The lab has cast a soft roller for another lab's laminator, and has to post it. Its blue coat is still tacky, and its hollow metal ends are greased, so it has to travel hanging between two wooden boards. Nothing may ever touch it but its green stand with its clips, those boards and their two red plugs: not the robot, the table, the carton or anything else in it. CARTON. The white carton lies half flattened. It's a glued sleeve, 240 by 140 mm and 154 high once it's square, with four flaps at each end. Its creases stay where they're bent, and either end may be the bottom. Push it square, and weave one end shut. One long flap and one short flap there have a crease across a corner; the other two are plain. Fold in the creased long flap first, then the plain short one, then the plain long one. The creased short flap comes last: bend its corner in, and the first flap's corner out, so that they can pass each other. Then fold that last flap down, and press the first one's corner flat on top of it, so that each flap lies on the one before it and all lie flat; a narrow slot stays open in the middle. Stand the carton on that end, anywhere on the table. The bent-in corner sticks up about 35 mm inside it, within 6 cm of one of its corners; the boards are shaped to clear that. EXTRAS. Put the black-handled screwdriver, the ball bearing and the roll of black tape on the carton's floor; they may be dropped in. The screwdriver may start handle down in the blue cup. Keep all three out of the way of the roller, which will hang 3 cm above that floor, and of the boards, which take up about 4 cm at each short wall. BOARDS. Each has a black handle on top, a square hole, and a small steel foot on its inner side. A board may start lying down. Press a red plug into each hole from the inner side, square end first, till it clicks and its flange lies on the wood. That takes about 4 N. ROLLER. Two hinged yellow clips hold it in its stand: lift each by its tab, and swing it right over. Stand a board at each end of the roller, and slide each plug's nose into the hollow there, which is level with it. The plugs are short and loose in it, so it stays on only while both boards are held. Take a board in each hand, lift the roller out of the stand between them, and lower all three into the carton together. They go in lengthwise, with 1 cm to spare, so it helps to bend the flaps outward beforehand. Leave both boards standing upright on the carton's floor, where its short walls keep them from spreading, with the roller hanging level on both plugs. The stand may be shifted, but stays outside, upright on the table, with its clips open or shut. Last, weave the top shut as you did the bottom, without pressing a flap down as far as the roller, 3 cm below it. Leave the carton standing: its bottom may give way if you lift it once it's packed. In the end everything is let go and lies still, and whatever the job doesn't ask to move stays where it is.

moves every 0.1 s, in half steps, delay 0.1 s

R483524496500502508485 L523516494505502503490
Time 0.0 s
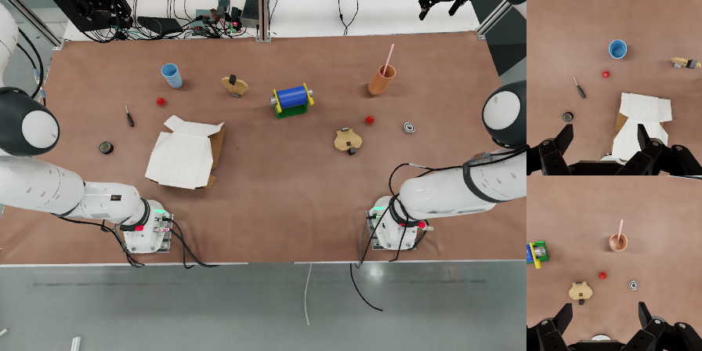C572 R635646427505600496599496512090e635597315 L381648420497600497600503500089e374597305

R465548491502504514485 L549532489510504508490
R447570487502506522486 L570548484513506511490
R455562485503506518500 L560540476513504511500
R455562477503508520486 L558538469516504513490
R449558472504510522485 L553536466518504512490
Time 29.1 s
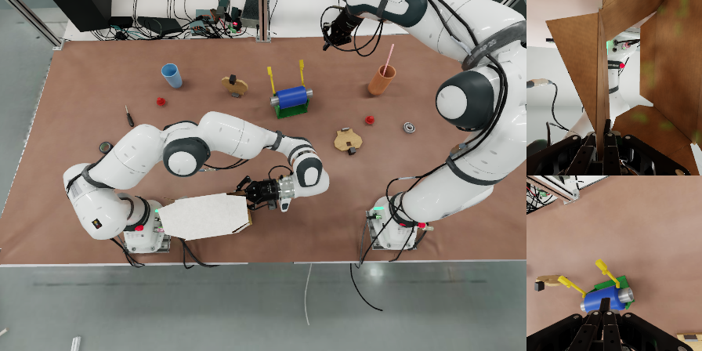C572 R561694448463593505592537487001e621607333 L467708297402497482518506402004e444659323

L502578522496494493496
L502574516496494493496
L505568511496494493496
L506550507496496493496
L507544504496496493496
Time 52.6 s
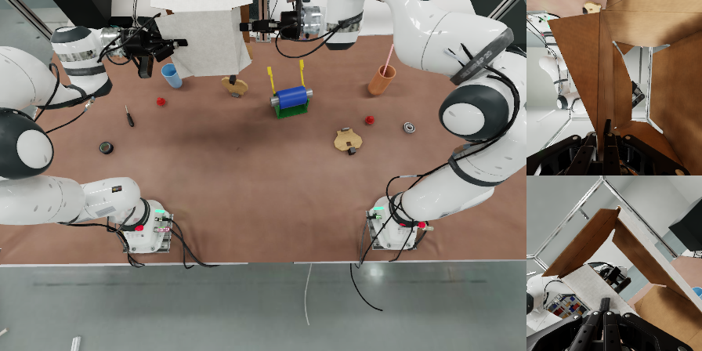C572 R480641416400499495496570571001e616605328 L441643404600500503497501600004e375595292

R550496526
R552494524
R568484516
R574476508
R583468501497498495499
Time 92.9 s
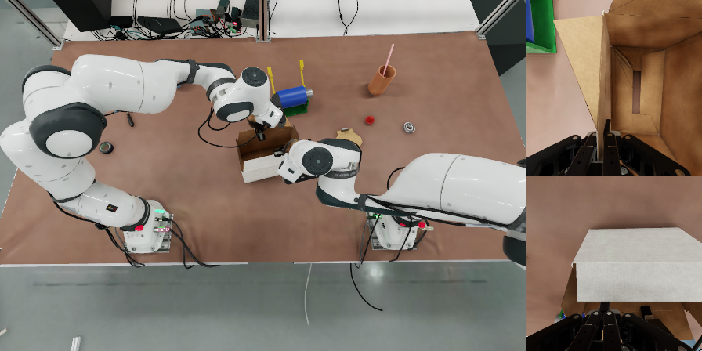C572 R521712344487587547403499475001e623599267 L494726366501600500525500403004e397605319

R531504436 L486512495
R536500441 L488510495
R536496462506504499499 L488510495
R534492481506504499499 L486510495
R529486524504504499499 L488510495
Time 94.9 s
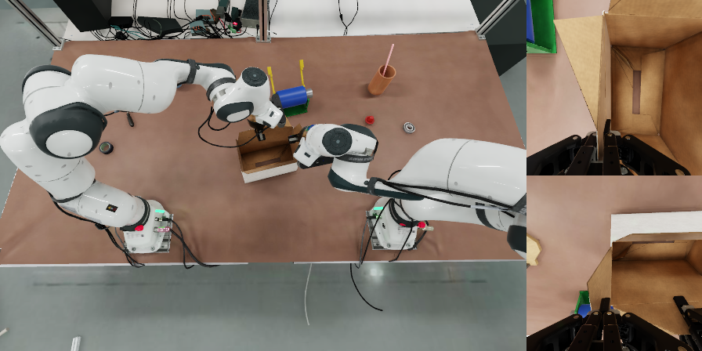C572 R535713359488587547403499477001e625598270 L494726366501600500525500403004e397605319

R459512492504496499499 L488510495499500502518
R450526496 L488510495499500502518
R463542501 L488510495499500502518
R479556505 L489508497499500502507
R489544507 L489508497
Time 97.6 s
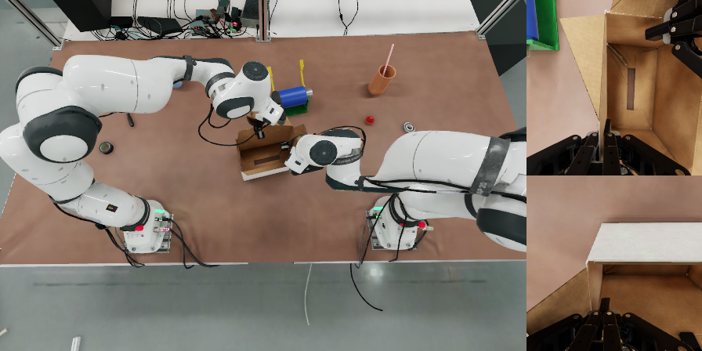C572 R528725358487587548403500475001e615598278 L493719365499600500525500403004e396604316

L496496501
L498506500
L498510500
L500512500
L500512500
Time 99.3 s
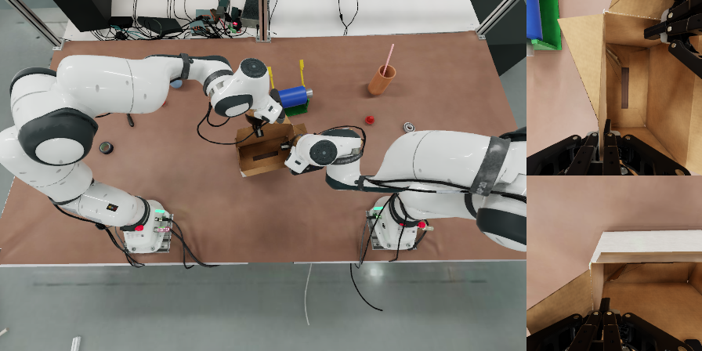C572 R528725359487587548403499475001e615598278 L492718365499600500525500403004e395603315

L504504499
L504504499
L504504499
L504504499
L504502499
L504502499
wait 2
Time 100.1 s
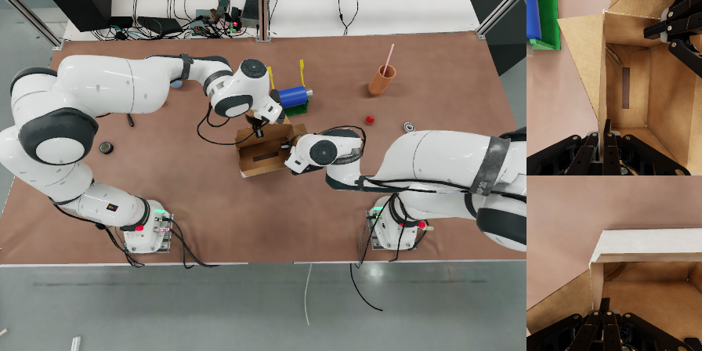C572 R528725359487587548403499475001e615598278 L492718365499600499525500403004e395603315

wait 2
L503500503489500497496
L503500505476500494496
L502500508463500491496
L502500514456500491496
L500500516453500494496
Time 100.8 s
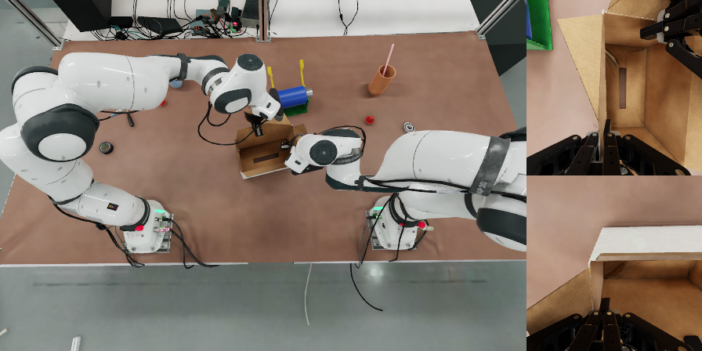C572 R528725359487587548403499475001e615598278 L492719365504599487524486404004e395605319

L502498516453500494496
L503496514451500494496
L507494511450500492496
L508492508450502492496
L509492510450502490496
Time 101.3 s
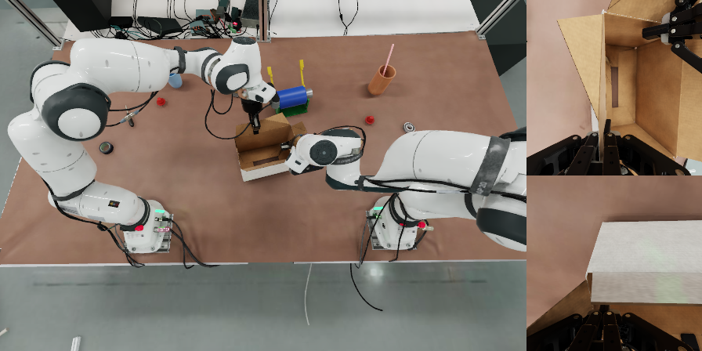C572 R528725359487587548403499475001e615598278 L491721367508591460523460412004e395612331

L508488508463502493520
L508486506476500496520
L509482502487500497520
L507480496494500500508
L505478495
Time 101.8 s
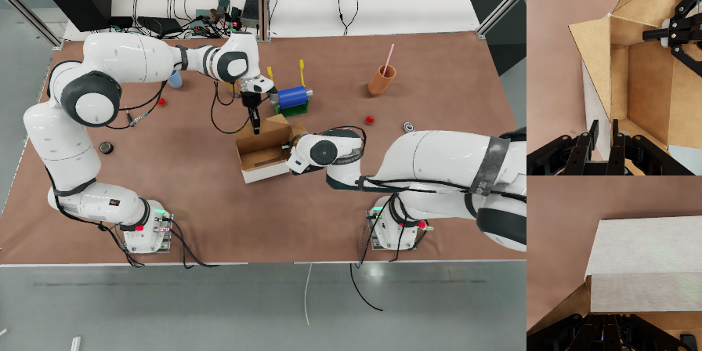C572 R529726358487587548403500475001e615598278 L492722368511585448521447418024e395618339

L503480495
L500482498
L498484499
L498484499
L500486500
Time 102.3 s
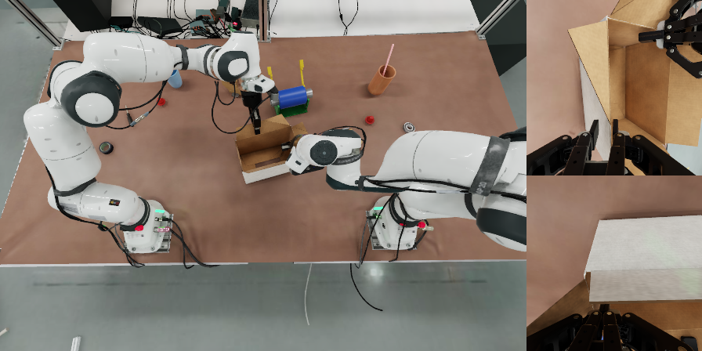C572 R529726358487587548403500475001e615598278 L492721368510584447521446418024e395618339

L500488498
L500490498
L500490498
L495466514
L493440531
L494442533
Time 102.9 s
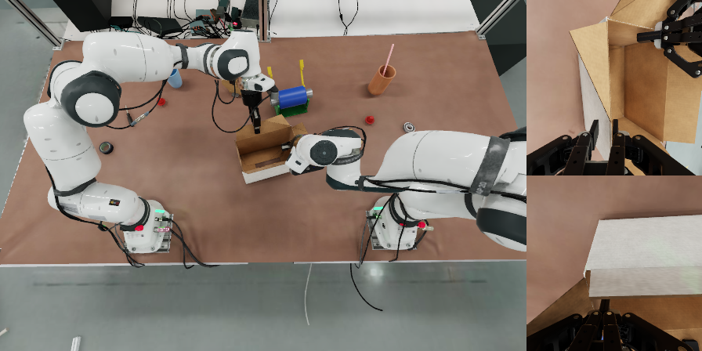C572 R529726358487587548403500475001e615598278 L492719369510584447521446419024e395618339

L493430537
L491424537
L498430500518498506500
L504436466533498508500
L507448430547498513500
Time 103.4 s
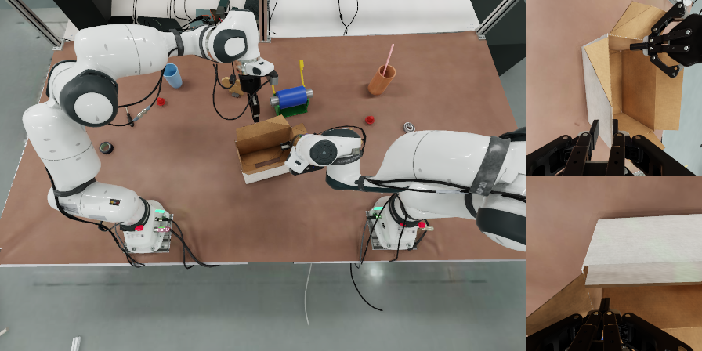C572 R528725359487587548403499475001e615598278 L493707374511585449520448417024e394615336

L501458409558496516500
L485476427552496516500
L464494431545496515493
L449508437538496513493
L448516451532494510493
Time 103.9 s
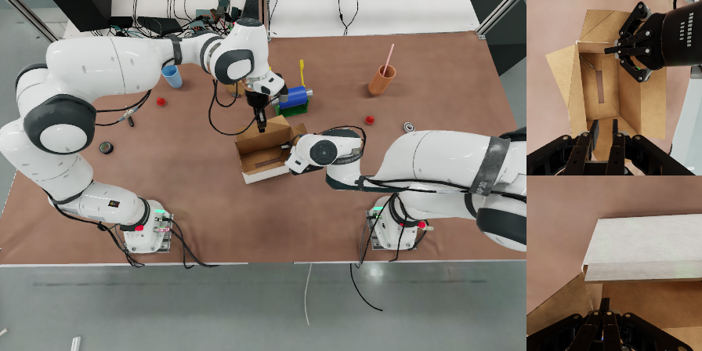C572 R528725359487587548403499475001e615598278 L496700357506595470521469407017e393604317

L445526448522494507487
L439530441516492504487
L437532438511492501487
L430544446511494501500
L425554457511498501500
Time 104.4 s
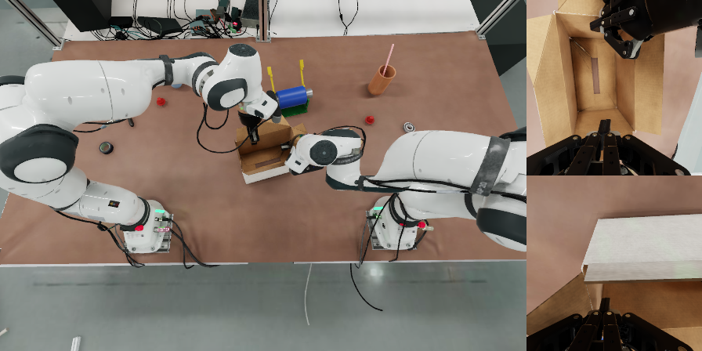C572 R528725358487587548403499475001e615598278 L489706345504597475524475406003e390598303

L440540476510498499500
L441530486510498499490
L441518495508498498496
L435508498508498498497
L428502502510498498500
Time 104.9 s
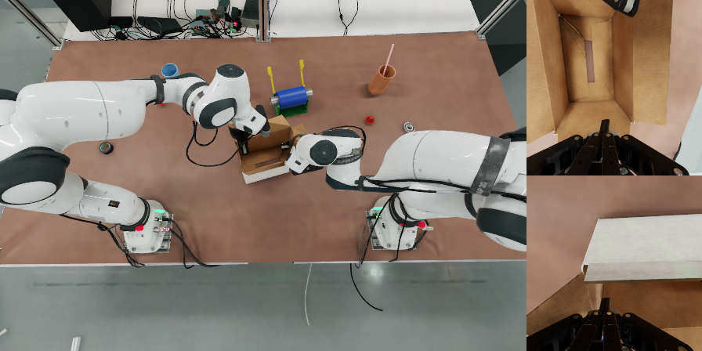C572 R528725358487587548403499475001e615598278 L480714339503597475524475406000e388597293

L426498501510498498500
L423496499510498499500
L440496501510500499500
L457494503510500499500
R498478490 L496484507508500500500
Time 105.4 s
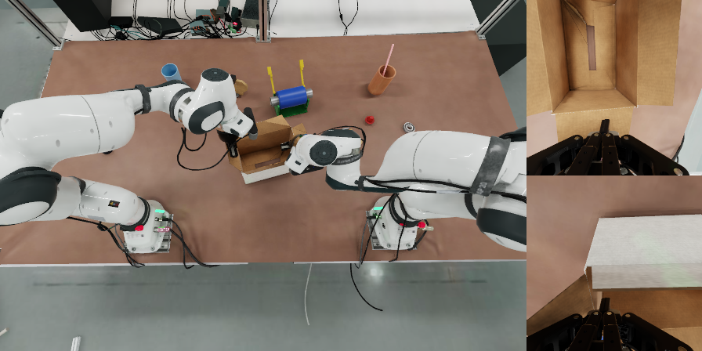C572 R528725358487587548403500475001e616598278 L470715338503597477524476406000e386596286

R494456477 L530476513508498498500
R489434466 L546452511506498499500
R487420456 L554432511
R493402456 L542404504
R502390458506498499499 L524384498
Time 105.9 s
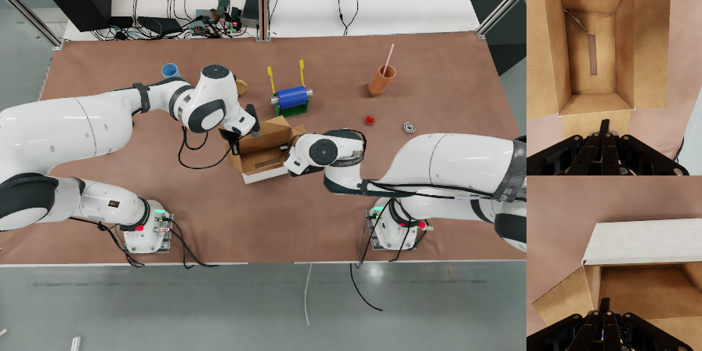C572 R526717353488588546403499476001e622598274 L476707339505597478523477405000e386596283

R508400467506498499499 L509408502
R510418475506498500499 L497436505505498503500
R512442482 L489466507507496504500
R512462491 L487484505505496505500
R513474493 L487488505505496505500
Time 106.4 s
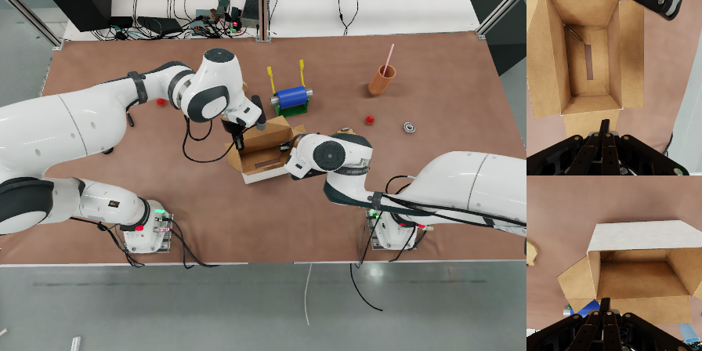C572 R526702347487586549403499476001e632599266 L479697338505597477522477405000e385596282

R511478493 L487488505505496503500
R511478493 L487488507505496503500
R508476492 L487488507505496503500
R508476492 L487488507505496503500
R506480492 L487488507505496503500
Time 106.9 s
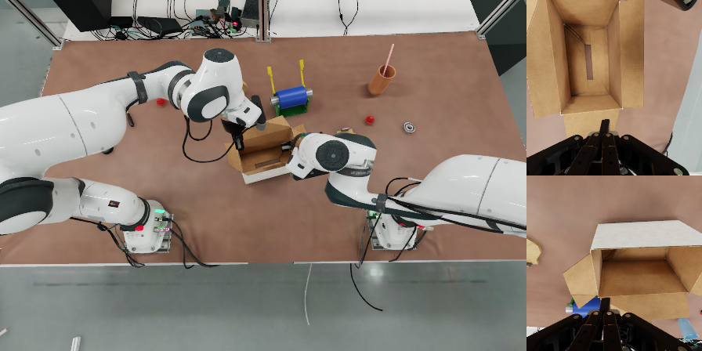C572 R527699346487586549403499476001e635599264 L479697338505597477522477405000e385596282

R505486495 L487488505505496503500
R505490497 L489490505505496503500
R506492499 L490492502505498503500
R506494499 L490494502505498503500
R506494499 L490496502505498503500
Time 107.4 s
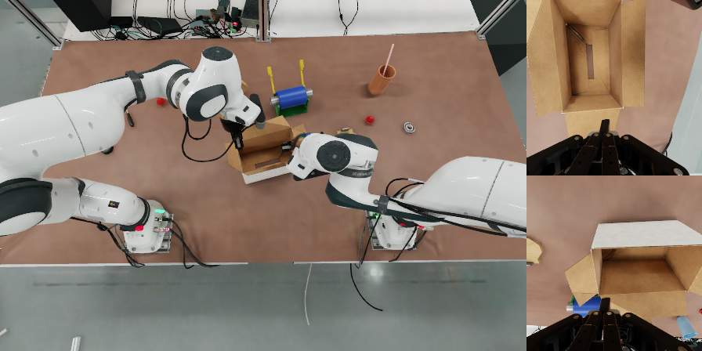C572 R527698346487586549403499476001e636599263 L479696338505597478523477406000e385596282

R506494499 L490496502
R506494499 L490498502
R506494499 L490498502
R504494499 L490498502
R504494501 L490498502
R504498501 L490498502
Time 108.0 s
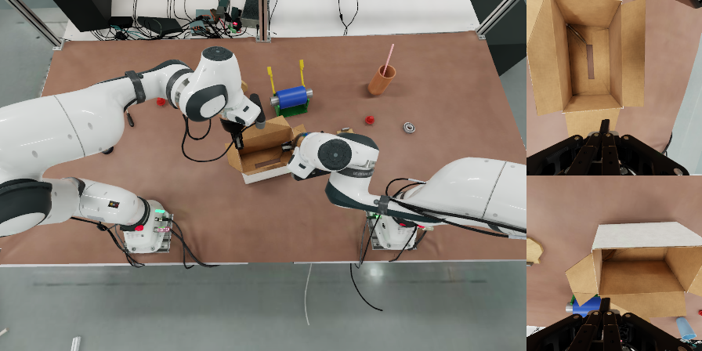C572 R528698346487587548403500475001e636600263 L479696338505597478524477406000e385596281

L492498502
L492500502
L494502500
L496502501
L496504501
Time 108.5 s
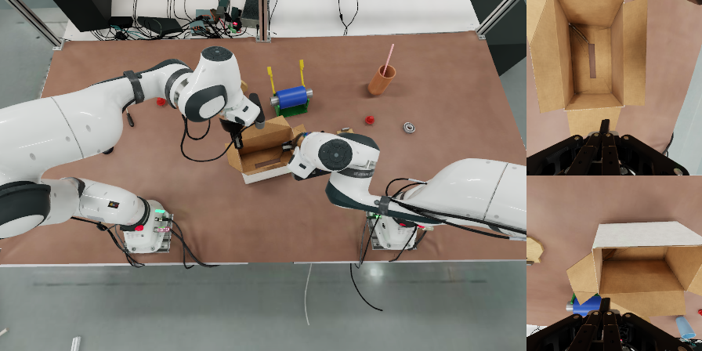C572 R528697346487587548403500475001e636600262 L478695339505598479524479405000e384596280

L496504501
L498504500
L498504500
hold
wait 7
L472506505500490502514
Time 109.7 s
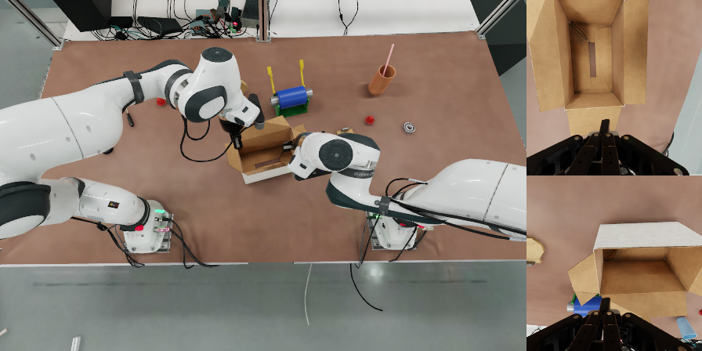C572 R528698346488587548403500475001e636600262 L477696339504598479525479405000e384596280

L443514511501478504506
L425516513501470504506
L412518512503466503504
L409516509502462501507
L417516507502462501507
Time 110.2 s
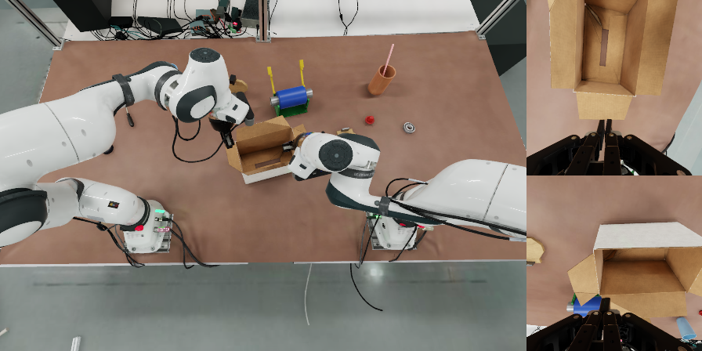C572 R528698346488587548403500475001e636600262 L465699342502598481540481410016e382596274

L415518507502462500505
L416518509502460500507
L421518512502462500506
L419520515502460500507
L419520515504460499506
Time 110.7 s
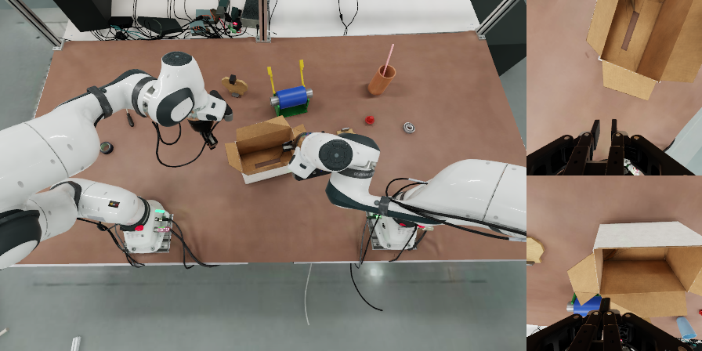C572 R528698346487587548403500475001e636600262 L448702344503598482560484422020e379598264

L423520514504462499507
L421520514504462499507
L419520513504460499507
L423518514503462497507
L421520514503460497507
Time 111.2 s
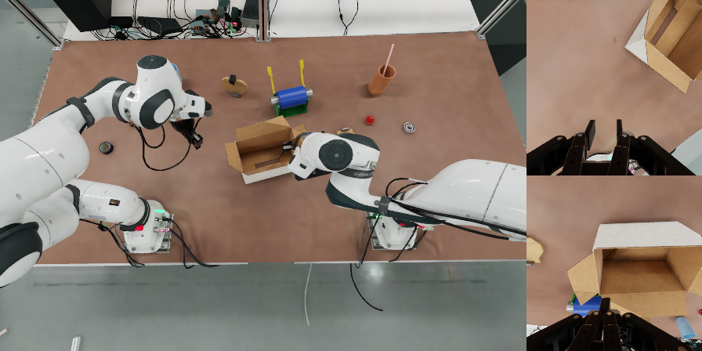C572 R528698346487587548403500475001e636600262 L431706346503599484577488437034e377601256

L420520517504460499507
L423518516504462499507
L420518517504460499507
L414518518504460501507
L416518519504462501506
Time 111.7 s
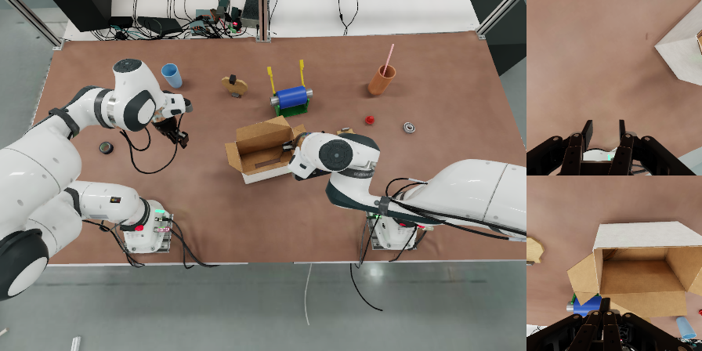C572 R528698346487587548403500475001e636600262 L416710349506599486590489457047e378604250

L412518520505462503507
L407518522505462505507
L410518521505464505507
L406518520503462505507
L404518521504462507507
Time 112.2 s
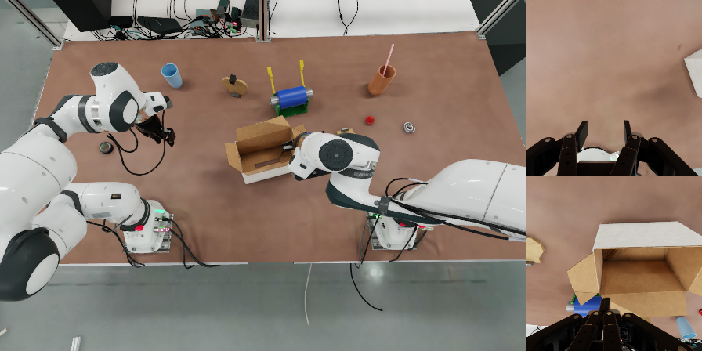C572 R528698346487587548403500475001e636600262 L401714351507599488597490479054e382605248

L406516520504464507507
L404516521504462507507
L404518521503462505507
L408516520503464505507
L406518518503462505507e539494529
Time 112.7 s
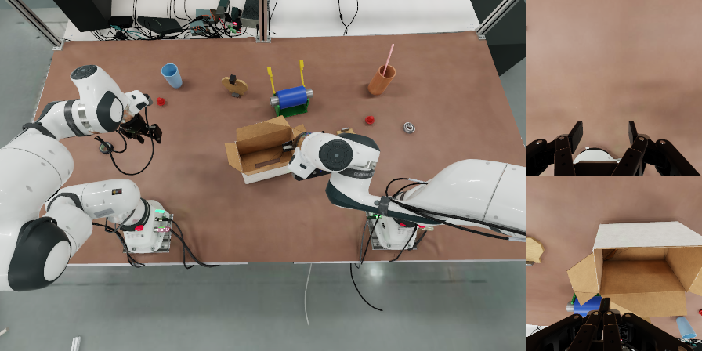C572 R528698346487587548403500475001e636600262 L384718354506599491600494502068e387605250

L404520519501462506507e537488540
L406520520501464506507
L404522521500462506500
L405526522499462504500
L410528521499464502500
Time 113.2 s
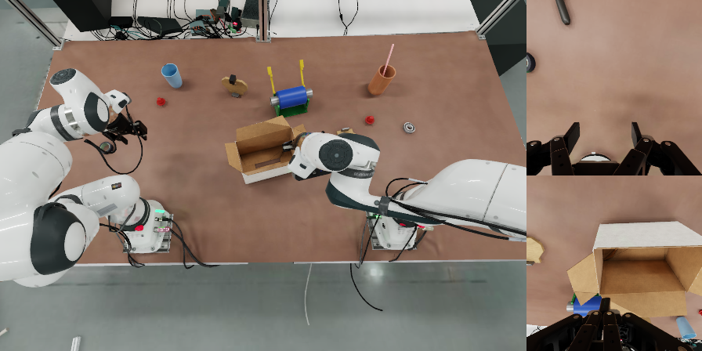C572 R528698346487587548403500475001e636600262 L367720357504600496597497525075e392604254

L407530524498464500500
L405532524496462501500
L409530523496464501500
L408528526496462501500
L405526531496462501500
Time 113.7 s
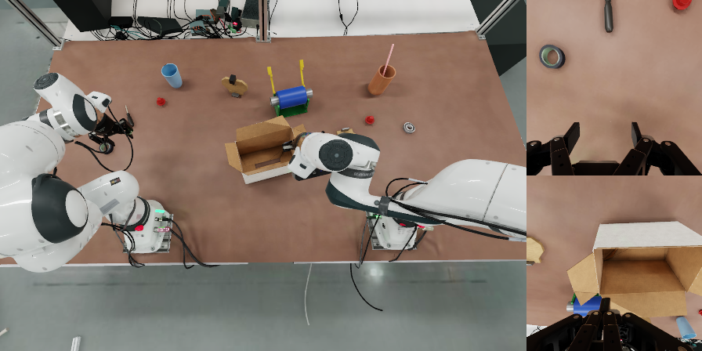C572 R528698346487587548403500475001e636600262 L351725359503600498588498547075e392600264

L409526530498464500500
L405526531498464499500
L403530531498462499500
L405528531498464499500
L403530531498462499500
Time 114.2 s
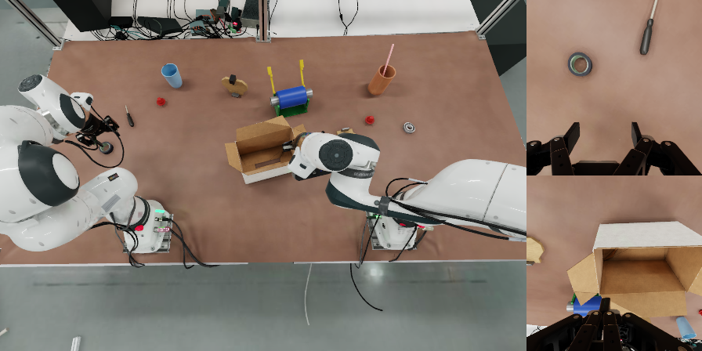C572 R528698346487587548403500475001e636600262 L335728361501600500575499566075e388597277

L401532532498462499500
L405532531498464499500
L405536531498464499500
L409536530498466499500
L416536528500470498500
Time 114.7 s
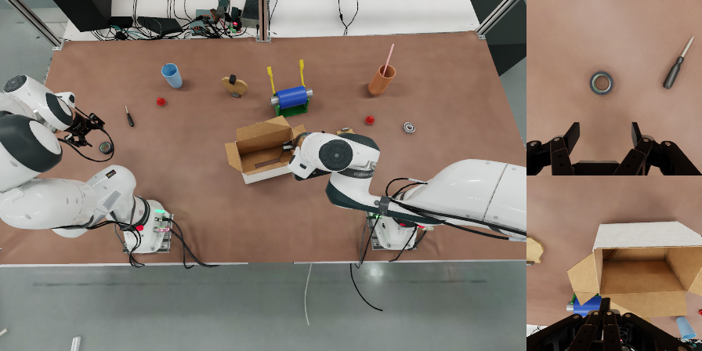C572 R528698346487587548403500475001e636600262 L319731364499600500558500582075e379595288

L430532526500476498500
L450538521500484498500
L465540517498490499500
L477542514498492499500
L483540513
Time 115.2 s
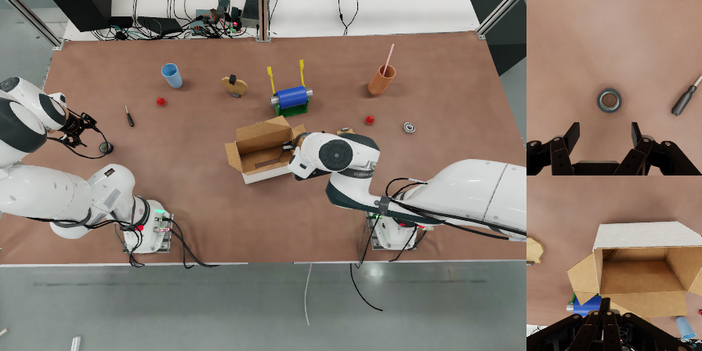C572 R528698346487587548403500475001e636600262 L312736366499600500549500587075e371595295

L483538513
L483534513
L482534511
L482534511500496498500
L484530510
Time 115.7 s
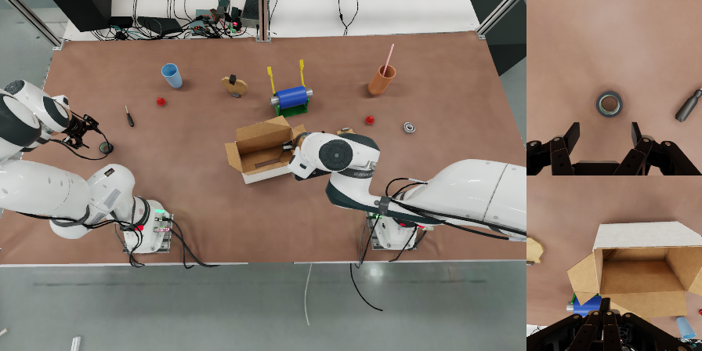C572 R528698346487587548403500475001e636600262 L311740366499600500547500588075e367596297

L484524510
L486518510
L486514510
L486514510
L488514509
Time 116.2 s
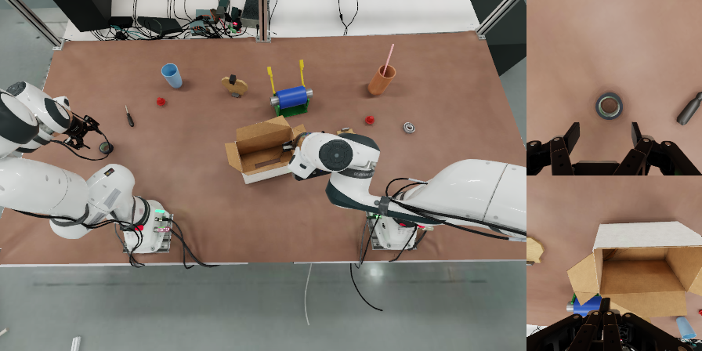C572 R528698346487587548403500475001e636600262 L311741367499600500547500589075e365596299

L488514509
L488514509
L488514509
L488514509
L490514509
L494512508
L498508507
L501504504
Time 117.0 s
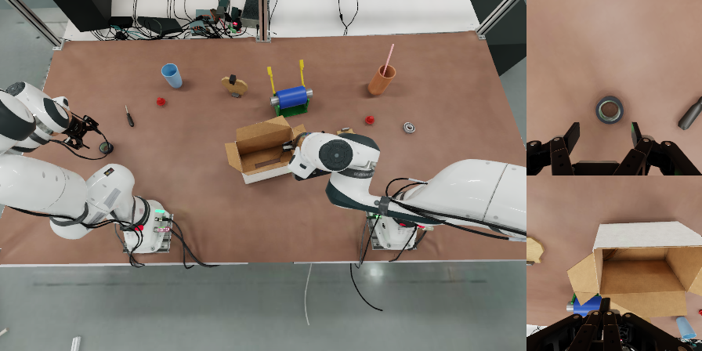C572 R528698346487587548403500475001e636600262 L309743367500600500546500589075e363596300

hold
L504494499
L503494497
L503492497
L503492497
L503492497
L503492497
L503494497
L503494497
L503494497
L503494495
L503494495
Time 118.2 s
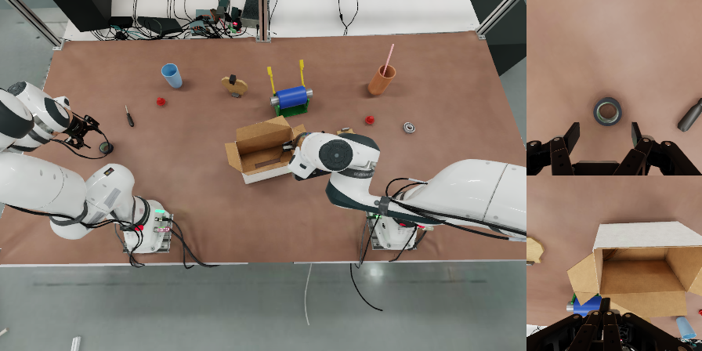C572 R528698346487587548403500475001e636600262 L309744368501600500546500589075e361597302

L502524493
L504548493
L506564492
L510574491
L509572494
L507562494
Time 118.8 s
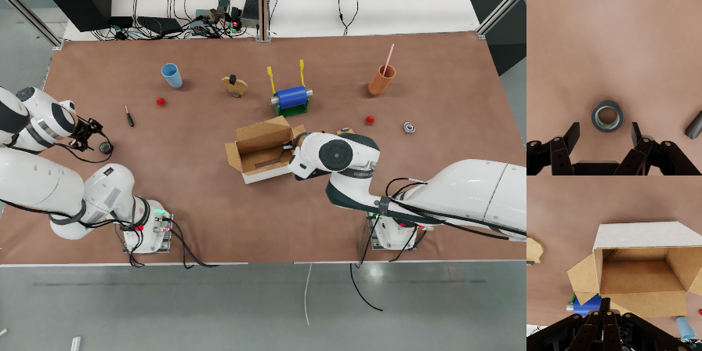C572 R528698346487587548403500475001e636600262 L309752368499600500546500589075e356599306

L502550493
L500538494
L497524495
L495518495
L493518496
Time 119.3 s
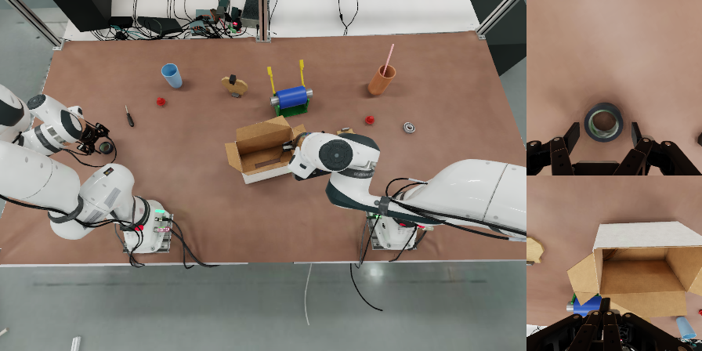C572 R528698346487587548403500475001e636600262 L311759368500600500546500589075e350601310

L493520496
L495524495
L495524497
L497518497
L498512499
